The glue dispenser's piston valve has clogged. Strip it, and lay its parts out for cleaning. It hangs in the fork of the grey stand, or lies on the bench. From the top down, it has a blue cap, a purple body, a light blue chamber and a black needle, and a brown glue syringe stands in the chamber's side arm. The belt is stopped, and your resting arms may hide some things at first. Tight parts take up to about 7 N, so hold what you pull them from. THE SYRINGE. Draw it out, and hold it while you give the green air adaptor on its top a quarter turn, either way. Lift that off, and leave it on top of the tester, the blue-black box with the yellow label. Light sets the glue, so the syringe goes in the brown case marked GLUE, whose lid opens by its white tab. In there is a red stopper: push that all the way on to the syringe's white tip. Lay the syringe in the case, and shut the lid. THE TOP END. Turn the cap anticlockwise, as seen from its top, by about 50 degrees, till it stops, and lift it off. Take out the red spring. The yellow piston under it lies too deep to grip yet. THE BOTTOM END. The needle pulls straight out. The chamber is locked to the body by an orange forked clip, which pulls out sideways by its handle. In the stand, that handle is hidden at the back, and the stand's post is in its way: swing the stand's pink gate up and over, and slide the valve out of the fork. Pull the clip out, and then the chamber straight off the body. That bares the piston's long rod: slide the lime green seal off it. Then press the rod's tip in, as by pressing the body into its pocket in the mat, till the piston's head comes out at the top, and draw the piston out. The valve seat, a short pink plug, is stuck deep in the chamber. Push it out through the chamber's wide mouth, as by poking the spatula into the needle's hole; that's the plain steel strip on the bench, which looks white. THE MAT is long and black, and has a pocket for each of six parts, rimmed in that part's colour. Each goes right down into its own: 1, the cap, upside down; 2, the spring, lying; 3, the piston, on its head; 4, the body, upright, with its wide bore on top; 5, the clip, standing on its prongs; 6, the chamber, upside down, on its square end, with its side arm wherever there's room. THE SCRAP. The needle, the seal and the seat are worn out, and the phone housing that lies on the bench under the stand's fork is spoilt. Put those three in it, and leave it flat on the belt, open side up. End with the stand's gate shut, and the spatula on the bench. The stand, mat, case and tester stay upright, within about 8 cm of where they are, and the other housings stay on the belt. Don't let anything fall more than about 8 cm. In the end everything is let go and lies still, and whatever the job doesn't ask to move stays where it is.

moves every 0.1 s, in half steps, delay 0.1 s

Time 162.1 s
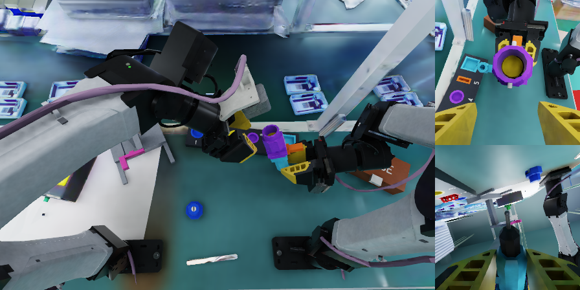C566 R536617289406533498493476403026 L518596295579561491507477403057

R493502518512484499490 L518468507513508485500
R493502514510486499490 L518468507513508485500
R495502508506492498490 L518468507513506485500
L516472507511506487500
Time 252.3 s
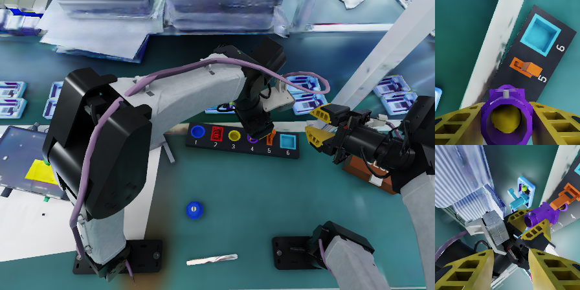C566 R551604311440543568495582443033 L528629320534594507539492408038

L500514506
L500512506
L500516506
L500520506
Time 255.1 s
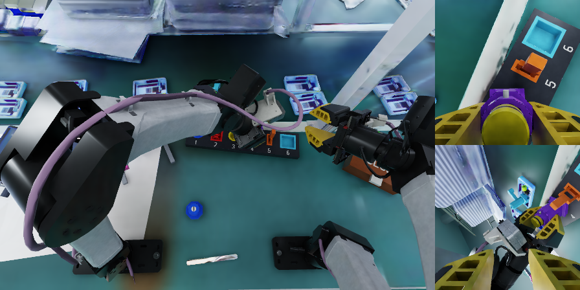C566 R551604311440543568495582443033 L528635319550584521538500408038

L496506502500500502514
L496506502500500502513
L496506502500500502511
L498502504
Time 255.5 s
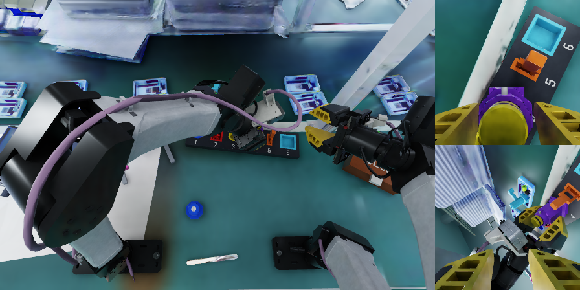C566 R551604311440543568495582443033 L527636319550584520538500407050

L498500504
hold
L500480502500498498500
L500460502500498496500
L498440500502498494500
L500418502503498490500
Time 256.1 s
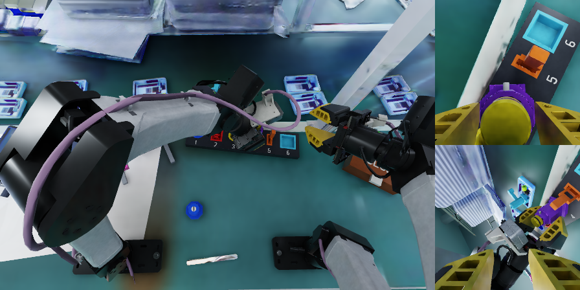C566 R551604311440543568495582443033 L526636319549585520538499408050

L506418504505498488500
L512426507507500488500
L512448503505500490500
L510462499503500492500
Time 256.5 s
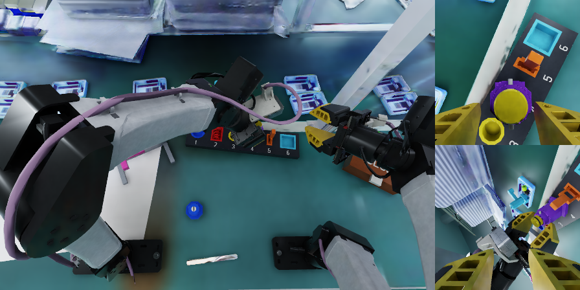C566 R551604311440543568495582443033 L525631319550584521539500408050

L510464501503500492500
L510462501503500492500
L510464501503500492500
L510468501503500492500
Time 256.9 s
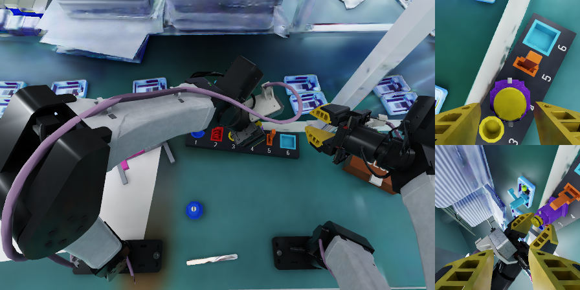C566 R551604311440543568495582443033 L525629319550584521539500408050

L508482501
L504496498
L502504498
L502506498
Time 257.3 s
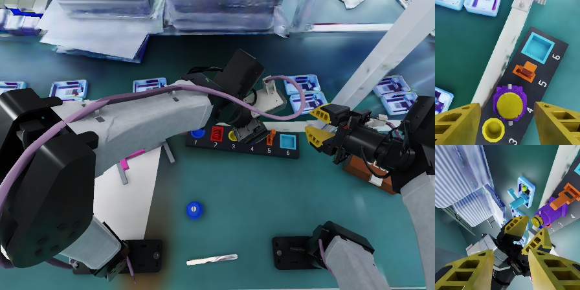C566 R551604311440543568495582443033 L527625319553582522539500408050

L502506498
L500506500
L500506500
L500506500
L500506500
L500506500
L500506500
L500504500
L500504500
L500504502
L500504500
L500504500
L500504500
L504504498496502504500
L510504497493506508500
L510502495493506508500
L505500492494504506500
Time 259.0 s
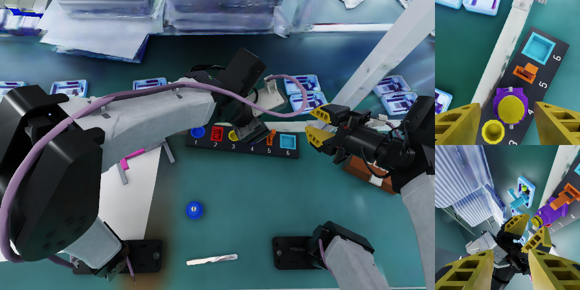C566 R551604311440543568495582443033 L528626321552583521539499408050

L499502486496504504500
L497504488
L499502492
L499502492
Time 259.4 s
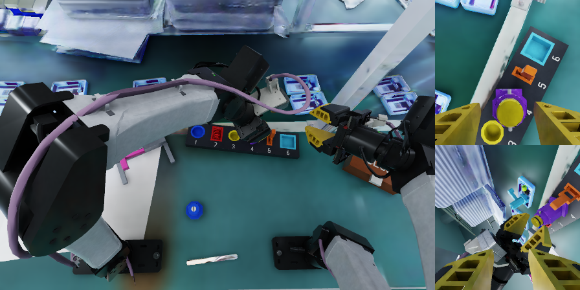C566 R551604311440543568495582443033 L528626320551584520539498408050

L499500492
L500500494
hold
hold
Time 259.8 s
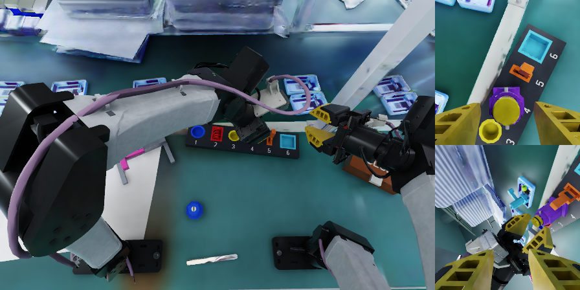C566 R551604311440543568495582443033 L528626319550584518538498407050

hold
hold
L500498500500500500460
L500498502500500500460
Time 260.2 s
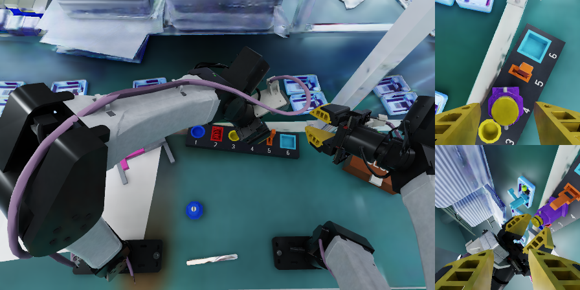C566 R551604311440543568495582443033 L528626319550584518537498407031

L500498502500500500477
L500498502500500500487
L500498502500500500487
L500498502500500500487
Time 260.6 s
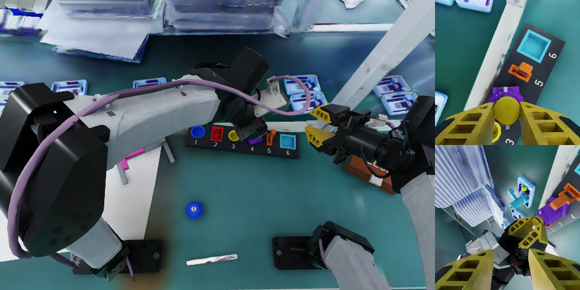C566 R551604311440543568495582443033 L528626319550584518537498407022

hold
hold
hold
hold
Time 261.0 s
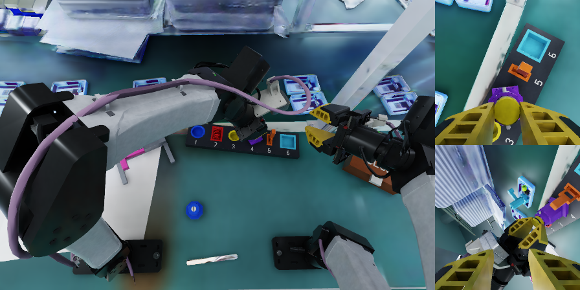C566 R551604311440543568495582443033 L528626319550585518537497407022

L502470500
L502440500
L500434500
L496422498
L494412496
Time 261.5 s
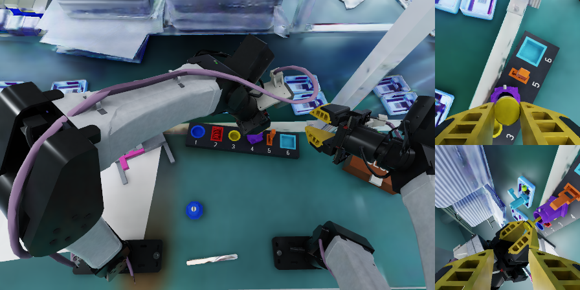C566 R551604311440543568495582443033 L528620320550585517537497407022

L494400494
L490392493
L483396491500498498490
L481424489
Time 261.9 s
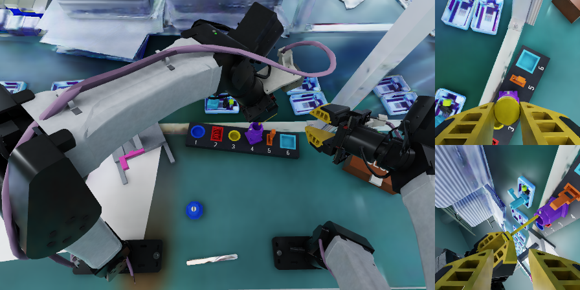C566 R551604311440543568495582443033 L530606321551584518537498407022

L479452487494496498490
L475474488492494495490
L466478496485492487490
L462470501482488477490
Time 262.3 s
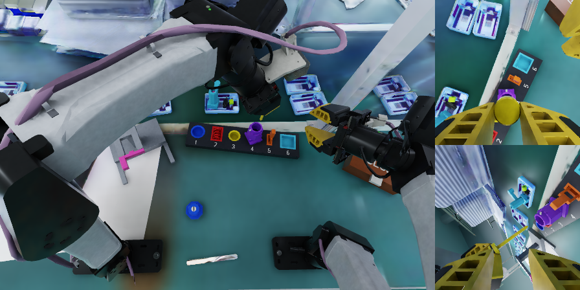C566 R551604311440543568495582443033 L529600320552584516537495407022

L456468503474486468490
L454472499470484462490
R474486502506492500500 L464476498470486462490
R446474504510482501500 L472478496472488462490
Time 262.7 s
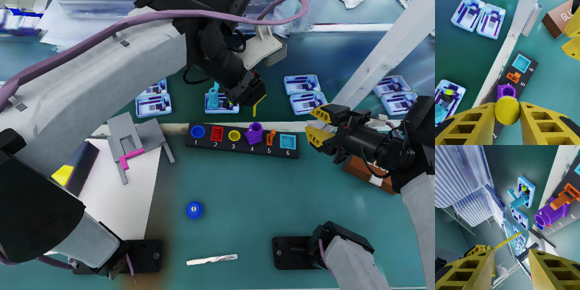C566 R550604311440543568495582443033 L521597323561578511543479412022

R425462507514478499500 L480474497476490464490
R425454517516478503500 L480472495478492464490
R432450527516482507500 L478470497478490464490
R439448536515486511500 L476470496480490465490
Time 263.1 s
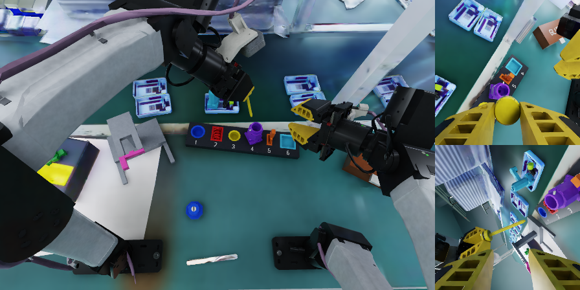C566 R538600311430539560502585447033 L516596324572570506544462419022

R447436541517488513500 L476472496478490464490
R453424545521490515500 L478472497478492464490
R459416543523490518500 L480472497480492465490
R487410545525498518500 L482472497478492464490
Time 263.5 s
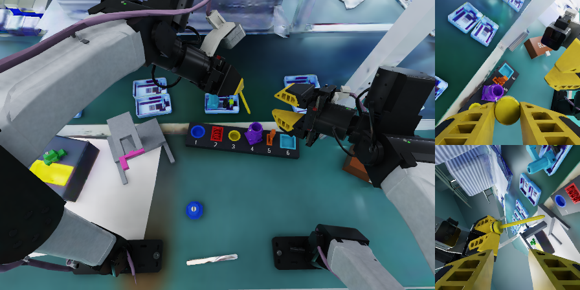C566 R528591316422530555501589454033 L512594325582558504542445428022

R513408545525502520500 L484470497478492464490
R527410542523504520500 L488468497480492467490
R520434529517502513500 L490466499476490462490
R507458513511500509500 L492466499475488458490
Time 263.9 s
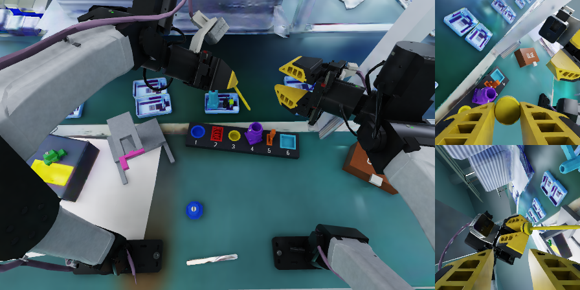C566 R530582322422520559494592461033 L509592327588548503538433436022

R498476502508498507500 L496462502471486454490
R498484500506498504500 L500458506471486452490
R498488500506498502500 L505450510473486452490
R498490500 L507446513473486452490
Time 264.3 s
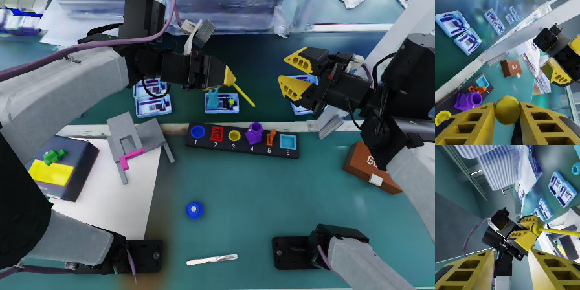C566 R531579324421516559492593464033 L509592328596529505528415455022

R498494500 L509440513475486452490
R498496500 L511434511475486450490
L509432511479486452490
L507436511483488457490
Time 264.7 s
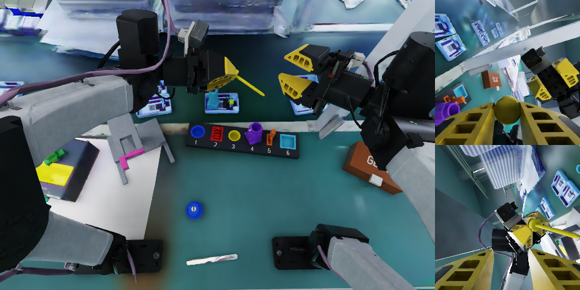C566 R531577324421514559492594466033 L510589330599512509515406470022

L503446510484488463490
R500504498 L503460510482488467490
R500504498 L503468510480486469490
R500504498 L503472512480484467490
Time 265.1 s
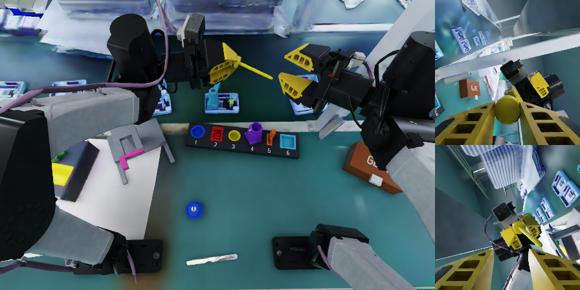C566 R531577324421514559492594466033 L511581331599496513498402480022

L501478510484484475490
L498484506491488481490
R500504498 L496488504497490488490
L494494506499490492490
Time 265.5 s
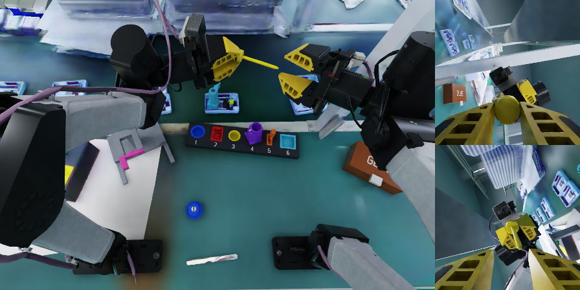C566 R531577324421514559492594466033 L512579332598489516491401486022

L496502506496490494490
L496506506496492496490
L496504504498492496490
hold
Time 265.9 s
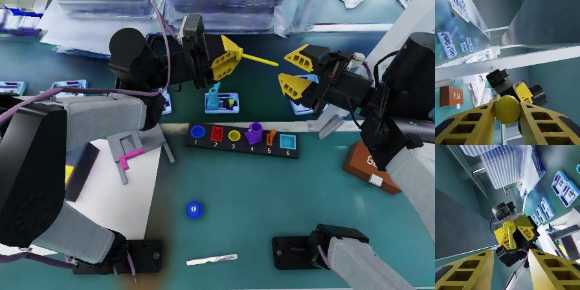C566 R531578324421514559492594466033 L512579332597487518489401487022

hold
hold
hold
hold
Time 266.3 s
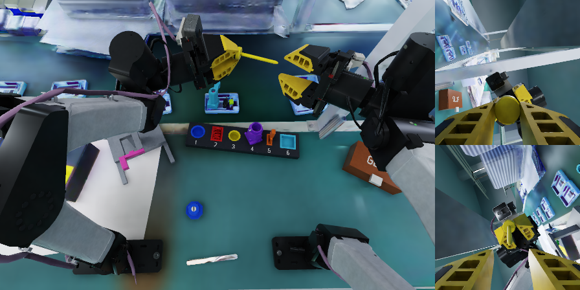C566 R531577324421514559492594466033 L511578333597485521488402486022

hold
R485502507500494502500
R471500514500490504500
R462500522502490506500
R460498525502494506500
R468490524504498504500
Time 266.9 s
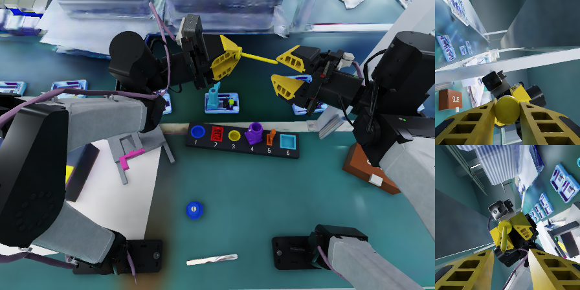C566 R526579324418514555492593464033 L511579333597485521488402486022

R483490521506504502500
R489492521504506500500
R490492523504506500500
R486496523
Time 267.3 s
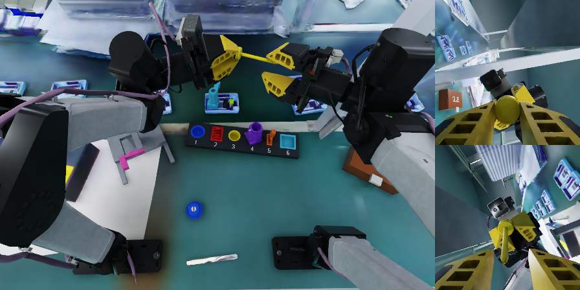C566 R522579326417513554492593465033 L511579333597485521488402486022

R486494525
R486490523504506502500
R486488523504506502500
R491486521504506502500
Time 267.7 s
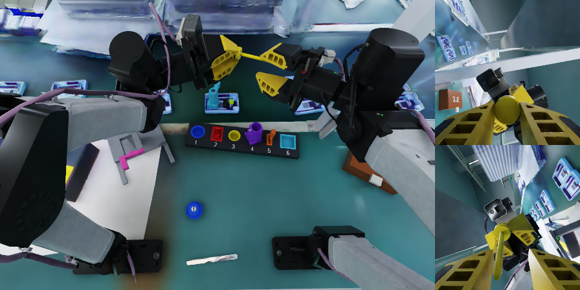C566 R520580327417514553492593464033 L511579333597485521488402486022

R497486520504506500500
R501486518504506500500
R501486516504504500500
R501484516504504500500
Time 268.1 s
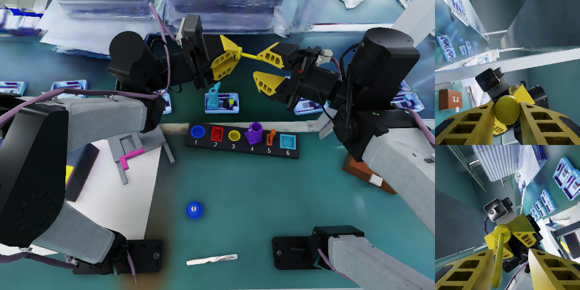C566 R519580327417514553492593464033 L511579333597486521488402486022

R501484514504504500500
R501484514506504502500
R499486508
R500490506
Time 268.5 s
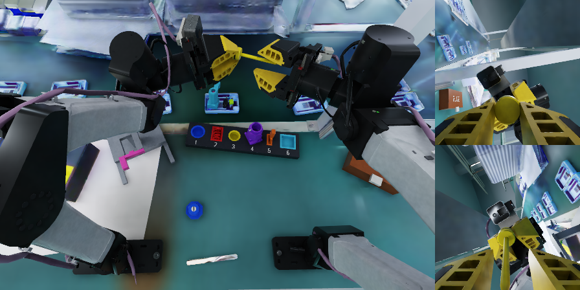C566 R519579329417513555491593465033 L511579333597486521488402486022

R500494502
hold
hold
hold
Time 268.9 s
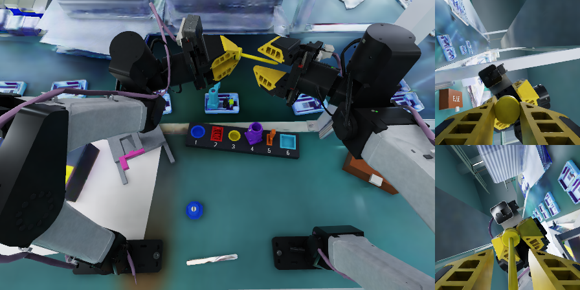C566 R519578329418512555490594466033 L511579333597486520488402486022

hold
hold
R500502500498500498466
R500502500498500498466
R500502500498500498486
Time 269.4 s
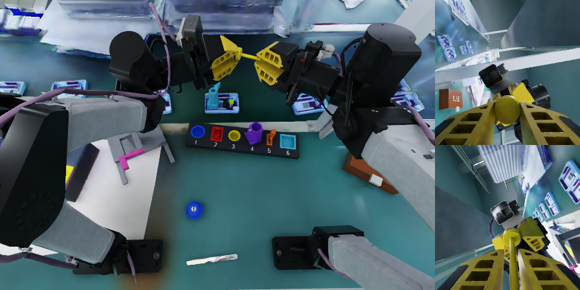C566 R519578329418512555490593466005 L511579333597486521488402486022

R500500500500500500495
R500500500500500500495
R500500500500500500495
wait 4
L500500500500500500518
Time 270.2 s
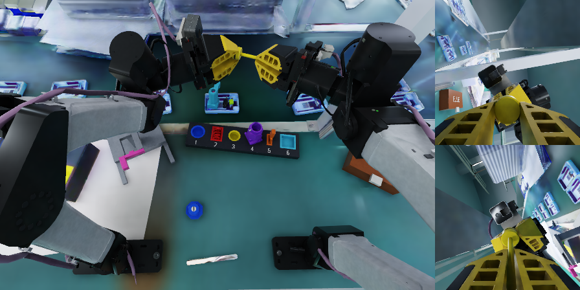C566 R519578329418512555491593465005 L511579333597486521488402486022

L500500500498500500518
L500500500498500500515
hold
hold
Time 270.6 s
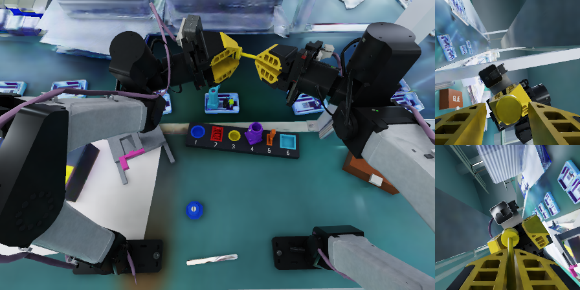C566 R519578329418512555491593466005 L511579333597486520489402486039

hold
R512502495500500498495 L480502505502500502500
R527506492498502496495 L459506509502500504500
R519516489497504488495 L462516497505502512500
R507522484495502482495 L467522486509502519500
R491532481492504471495 L481534459514506527500
